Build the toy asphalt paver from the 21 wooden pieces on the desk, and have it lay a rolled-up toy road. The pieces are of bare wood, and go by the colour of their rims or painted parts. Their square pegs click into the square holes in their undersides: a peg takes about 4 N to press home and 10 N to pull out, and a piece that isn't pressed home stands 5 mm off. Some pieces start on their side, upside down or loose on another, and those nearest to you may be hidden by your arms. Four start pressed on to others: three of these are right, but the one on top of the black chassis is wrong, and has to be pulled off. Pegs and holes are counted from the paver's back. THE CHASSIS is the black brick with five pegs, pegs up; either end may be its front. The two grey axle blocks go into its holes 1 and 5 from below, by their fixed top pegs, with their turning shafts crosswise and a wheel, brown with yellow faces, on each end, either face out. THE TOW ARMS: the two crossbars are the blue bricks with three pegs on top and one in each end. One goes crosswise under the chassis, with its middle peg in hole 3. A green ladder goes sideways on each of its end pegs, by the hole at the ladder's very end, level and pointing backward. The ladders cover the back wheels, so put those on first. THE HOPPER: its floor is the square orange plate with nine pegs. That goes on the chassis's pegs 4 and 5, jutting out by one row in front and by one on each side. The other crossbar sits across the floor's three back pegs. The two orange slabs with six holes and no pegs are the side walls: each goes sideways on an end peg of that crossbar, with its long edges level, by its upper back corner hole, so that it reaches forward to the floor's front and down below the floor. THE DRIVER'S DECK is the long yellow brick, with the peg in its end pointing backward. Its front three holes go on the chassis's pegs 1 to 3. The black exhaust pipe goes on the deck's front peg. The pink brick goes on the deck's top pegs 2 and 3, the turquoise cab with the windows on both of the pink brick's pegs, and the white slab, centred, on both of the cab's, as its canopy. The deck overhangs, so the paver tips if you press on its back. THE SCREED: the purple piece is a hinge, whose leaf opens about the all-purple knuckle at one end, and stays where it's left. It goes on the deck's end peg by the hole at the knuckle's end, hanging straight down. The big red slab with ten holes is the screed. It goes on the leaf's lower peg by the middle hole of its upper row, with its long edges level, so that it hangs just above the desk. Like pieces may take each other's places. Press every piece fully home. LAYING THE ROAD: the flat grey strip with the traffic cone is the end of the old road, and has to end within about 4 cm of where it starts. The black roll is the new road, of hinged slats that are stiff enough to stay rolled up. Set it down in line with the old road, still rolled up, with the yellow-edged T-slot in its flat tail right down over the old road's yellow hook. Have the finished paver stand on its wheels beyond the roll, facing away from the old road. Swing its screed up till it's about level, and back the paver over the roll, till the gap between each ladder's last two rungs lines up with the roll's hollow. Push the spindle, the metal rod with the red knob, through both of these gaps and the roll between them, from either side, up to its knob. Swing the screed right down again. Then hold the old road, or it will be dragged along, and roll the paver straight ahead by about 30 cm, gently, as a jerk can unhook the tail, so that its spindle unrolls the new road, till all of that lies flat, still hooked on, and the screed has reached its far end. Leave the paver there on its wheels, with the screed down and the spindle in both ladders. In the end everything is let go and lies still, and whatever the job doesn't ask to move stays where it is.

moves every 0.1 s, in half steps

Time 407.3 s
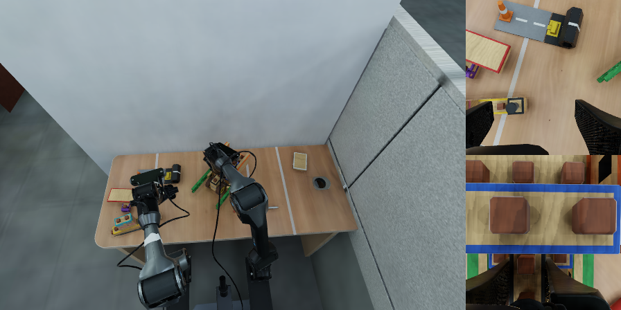C556 R489739389511598519582502443031 L428715350488592538594498535084

R515504510504498491490 L493504499
R515504510503498489490 L493504499
R514504508502498492490 L496504500
R507502505502498495490 L496502502
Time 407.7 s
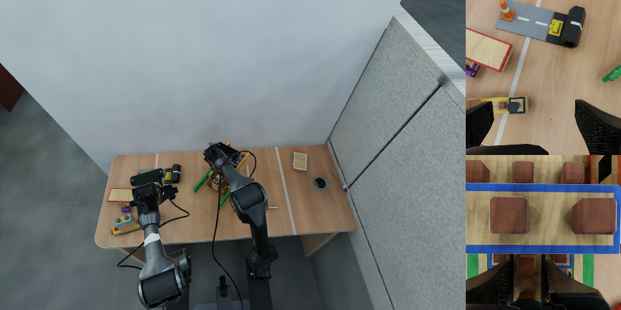C556 R491739391514597521583500444031 L428716350487592537593499536084

hold
hold
hold
hold
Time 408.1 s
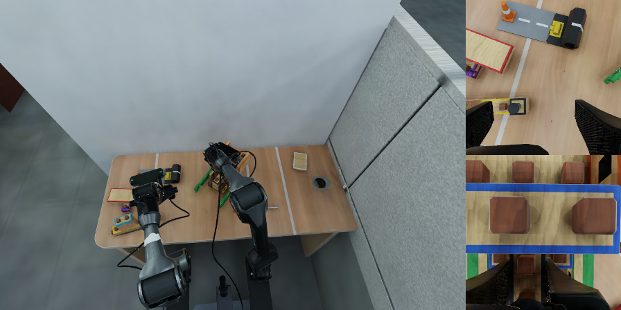C556 R491739391515597521583499444031 L427716350486592538593499536084

hold
R499504498
R499510498
R500512500
R500516500
R499514498
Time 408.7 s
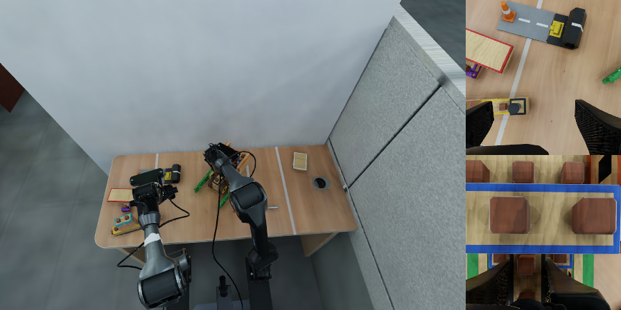C556 R491740391515597521583499444031 L427716350486592538593499536084

R499514498
R499514498
R500514500
R500514500
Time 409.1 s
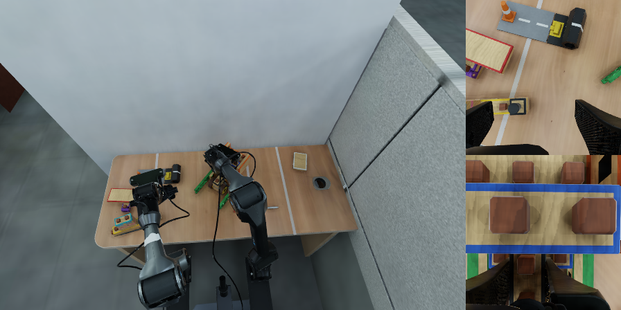C556 R491742391515597521583499444031 L427716350486592538593499536084

R499516498
R499516498
R499516498
R498516496
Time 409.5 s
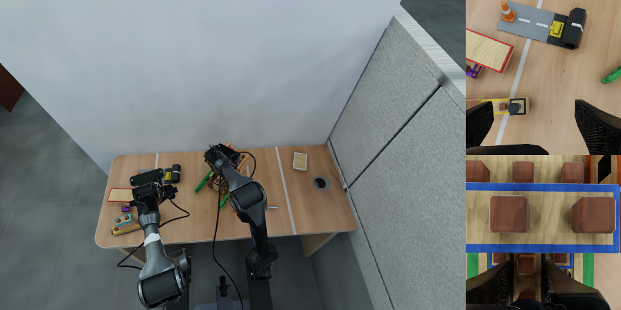C556 R492742391515596522583499444031 L427716350486592538593499536084

R500516496
R500500500500500500490
hold
hold
hold
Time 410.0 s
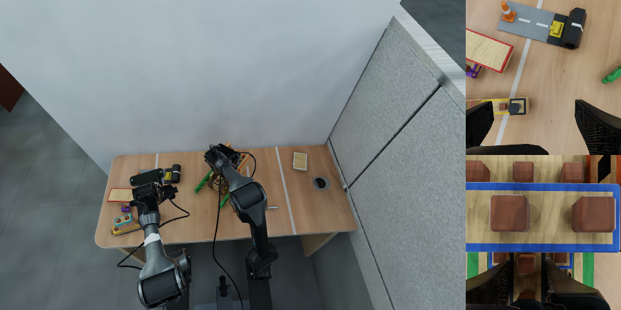C556 R492742391515596522583500444031 L427716350486592538593499536084

R500502500500500500514 L496506497500510500465
R500500500500500500512 L493512495498518501465
R500500500500500500510 L487522493496538502478
R502502495 L485528492496550500500
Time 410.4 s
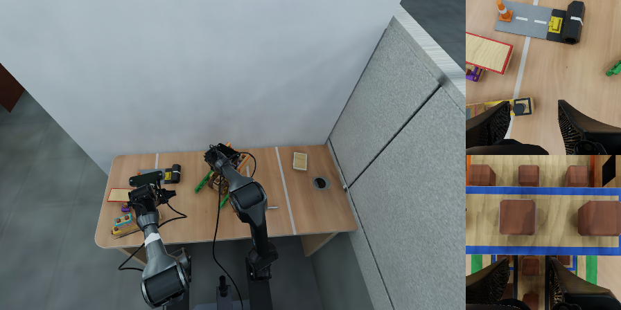C556 R491742392514596524583501444042 L425718349489592538597501525050

R501488490 L482536492494562501500
R500472487 L480538493493568499500
R498452483 L479542491493574499500
R495436478 L477544487490578499500
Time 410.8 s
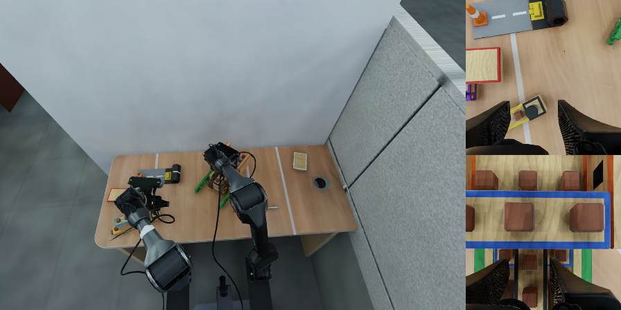C556 R491738391515596524583501444042 L421724347502594535599502489050

R507442471500496500500 L477550483490588499500
R519454464500492500500 L473552480488596500500
R534470461499490498500 L469552480490604499500
R544482456496488497500 L466552480487608498500
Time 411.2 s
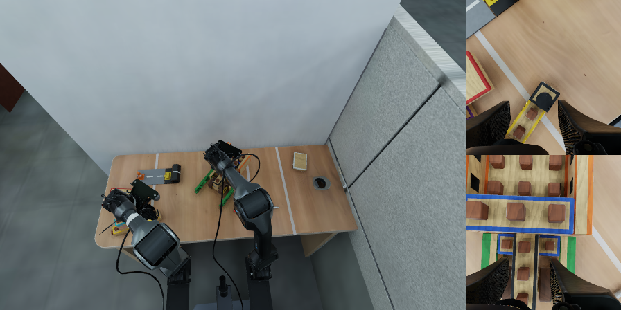C556 R493730387514595527585502448042 L415734344517596523581500441050

R558486452498486496500 L470544482490594499500
R570484448500484496500 L474534482492576498500
R586476437505476497500 L488518486495546498500
R604470428507472496500 L498506492496524497500
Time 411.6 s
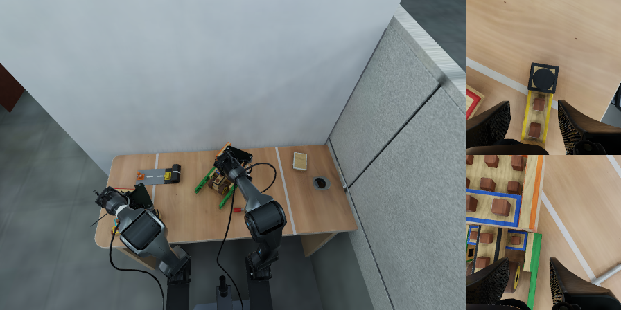C556 R505727378513595529590501456042 L411740342523597511553497415050

R614466420509468495500 L502498495498510496500
R614464417507466496500 L503496496500504496500
R613466416507466496500 L504496498
R612466417507466496500 L505496497
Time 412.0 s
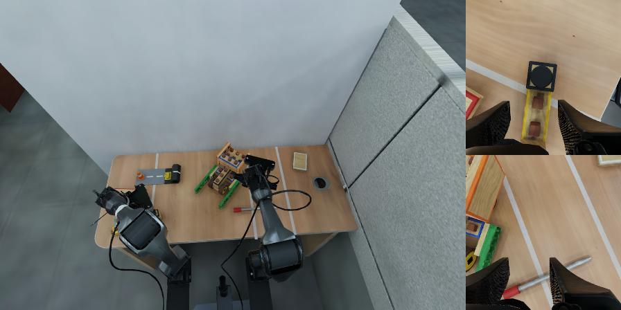C556 R523720367511593535595501469042 L411740342523597511551497414050

R588474432505470497500 L505496497
R562482446504474498500 L504498498
R529494466500484500500 L501498502
R509502479498492501500
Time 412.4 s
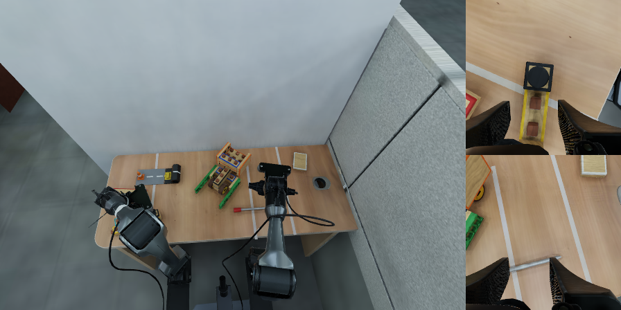C556 R536716359507591540599500483042 L411740341525596510550496414050

R498506488
R497506490
R495504491
R496504493
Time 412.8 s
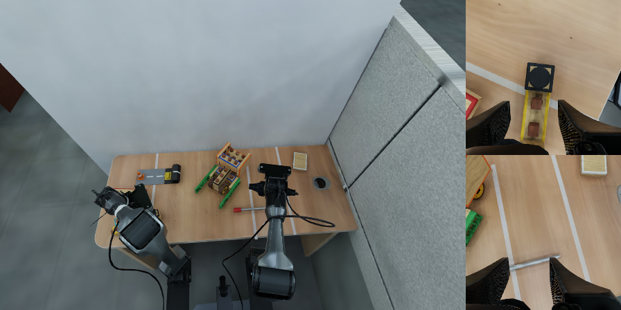C556 R536716358507591540599500484042 L411740342525596510550496414050

R496504493
R497504495
hold
hold
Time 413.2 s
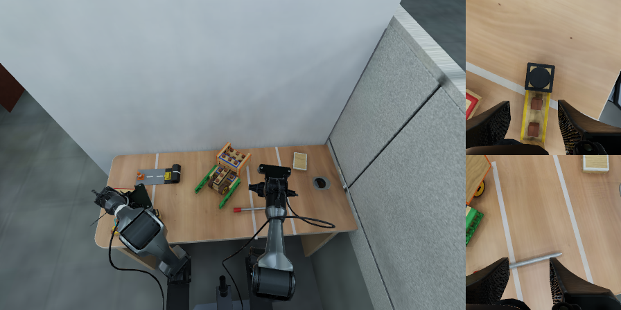C556 R536717357506592539599500484042 L411740342525596510551496414050

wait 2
L504508500
L507518501498502501500
L512534500
L514548501499506503500
L515554503
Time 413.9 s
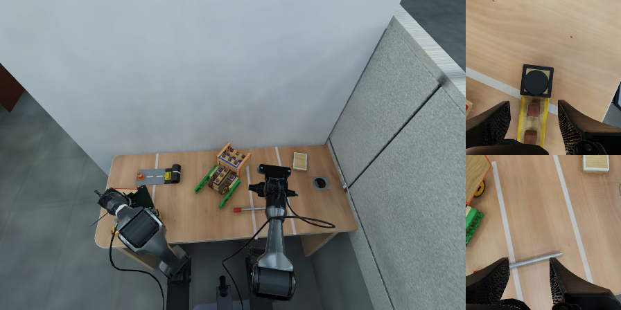C556 R536717357506592539599500484042 L412743342525596509550495414050

L515556506
L512548505
L509540504
L506526503
